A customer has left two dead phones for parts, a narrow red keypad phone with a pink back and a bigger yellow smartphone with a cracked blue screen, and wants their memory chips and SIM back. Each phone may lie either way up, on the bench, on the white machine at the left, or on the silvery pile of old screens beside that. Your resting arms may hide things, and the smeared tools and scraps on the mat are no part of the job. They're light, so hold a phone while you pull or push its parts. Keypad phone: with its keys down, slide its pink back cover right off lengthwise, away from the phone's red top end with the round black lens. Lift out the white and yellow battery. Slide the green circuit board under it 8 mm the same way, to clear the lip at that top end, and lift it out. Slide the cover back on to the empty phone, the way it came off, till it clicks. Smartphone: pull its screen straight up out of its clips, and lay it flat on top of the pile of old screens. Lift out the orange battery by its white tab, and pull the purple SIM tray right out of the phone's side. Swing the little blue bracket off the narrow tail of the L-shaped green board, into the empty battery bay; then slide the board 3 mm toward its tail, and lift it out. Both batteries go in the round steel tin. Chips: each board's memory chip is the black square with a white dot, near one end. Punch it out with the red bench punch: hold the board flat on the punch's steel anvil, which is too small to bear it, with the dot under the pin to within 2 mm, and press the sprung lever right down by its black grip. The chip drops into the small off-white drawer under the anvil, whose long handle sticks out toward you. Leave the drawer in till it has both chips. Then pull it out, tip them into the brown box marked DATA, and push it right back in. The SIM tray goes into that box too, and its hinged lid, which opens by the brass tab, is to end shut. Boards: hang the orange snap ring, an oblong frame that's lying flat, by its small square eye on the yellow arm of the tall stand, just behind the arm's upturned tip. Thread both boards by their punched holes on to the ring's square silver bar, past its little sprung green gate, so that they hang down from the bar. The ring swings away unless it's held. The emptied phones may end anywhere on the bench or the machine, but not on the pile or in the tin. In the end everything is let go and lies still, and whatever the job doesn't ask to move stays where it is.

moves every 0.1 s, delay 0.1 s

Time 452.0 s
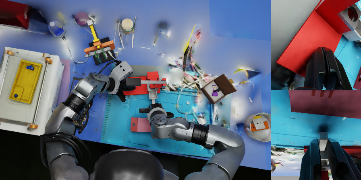C583 R514714265495589545400499491010e561662233 L498715280572570503549452427000e445666243

R500499503
R500499503
R500499502
R501499502
R501499502
R500499502
R501499502
R501500502
R500499502
R501499502
R501499502
R500499502
R501499502
R501499502
R500499502
R501500502
R501499502
R501499502
R501499502
R501499502
R501499502
R501500502
R500500504
R500499505
R500499506
R499499506
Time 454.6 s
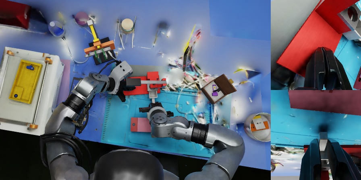C583 R514714266495589545400499491010e560661234 L498715280572570503549452427000e445666243

R499499506
R499499506
R499499506
R499499507
R499499507
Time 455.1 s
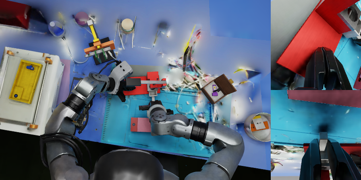C583 R514714268495589545400499491010e560661234 L498715280572570503549452427000e445666243

R499499506
R499499506
R499499506
R499499507
R499499507
